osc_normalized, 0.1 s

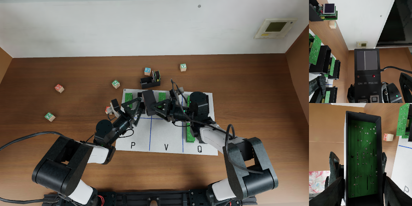R 331 -15 180, 26 95 -16, 3 -18 -98, 46. L 350 47 174, 73 -68 0, -1 -1 100, 93. Camera -6 -3 899, 45 -2 -89, -3 -100 0

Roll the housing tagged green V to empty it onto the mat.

[0.003, 0.000, 0.001, 0.000, 0.000, 0.000, 0.44, 0.000, 0.000, 0.000, 0.000, 0.000, 0.000, -0.97]
